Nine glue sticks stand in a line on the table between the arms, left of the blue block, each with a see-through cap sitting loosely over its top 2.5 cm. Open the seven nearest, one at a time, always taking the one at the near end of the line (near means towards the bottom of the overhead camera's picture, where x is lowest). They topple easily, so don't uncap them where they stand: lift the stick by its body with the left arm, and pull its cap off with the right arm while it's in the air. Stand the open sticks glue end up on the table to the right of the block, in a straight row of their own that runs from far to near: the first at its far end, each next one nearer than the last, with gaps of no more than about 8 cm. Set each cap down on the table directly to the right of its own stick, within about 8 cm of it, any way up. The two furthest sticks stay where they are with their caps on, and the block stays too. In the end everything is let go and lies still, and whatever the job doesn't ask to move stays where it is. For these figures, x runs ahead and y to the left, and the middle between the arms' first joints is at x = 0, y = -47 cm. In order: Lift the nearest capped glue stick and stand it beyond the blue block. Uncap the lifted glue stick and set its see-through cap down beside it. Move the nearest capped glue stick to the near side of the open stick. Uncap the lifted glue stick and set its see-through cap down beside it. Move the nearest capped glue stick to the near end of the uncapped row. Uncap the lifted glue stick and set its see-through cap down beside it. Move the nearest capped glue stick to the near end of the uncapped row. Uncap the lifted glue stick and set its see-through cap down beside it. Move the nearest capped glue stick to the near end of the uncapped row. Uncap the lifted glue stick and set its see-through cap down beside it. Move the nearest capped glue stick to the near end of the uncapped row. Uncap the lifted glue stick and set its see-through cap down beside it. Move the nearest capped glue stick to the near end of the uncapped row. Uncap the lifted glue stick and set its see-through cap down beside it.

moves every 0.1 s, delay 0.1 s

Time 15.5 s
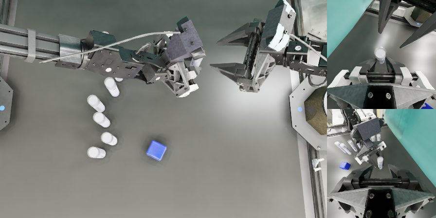C577 R533630309418551526530500595050 L525650312571564530539500408022

R502502499 L500485505
R502504499 L500485505
R502504499 L501485505
R502504499 L501485505
R502504499 L501484505
R502503499 L501484505
R502503499 L501484505
R501502499 L501485505
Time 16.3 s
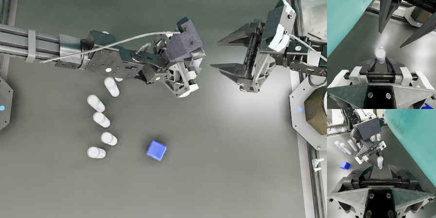C577 R534630309418551526530499595050 L525651312571564530540500408022

R501502499 L501486504
R501502499 L501487503
R501502499 L501488502
R501502499 L501488502
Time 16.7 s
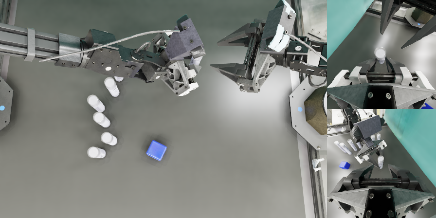C577 R534630309418552526530499595050 L525650313571563531540500408022

R501502499 L501488502
R501502499 L501491501
R501502499 L500495501
R501502499 L500498501
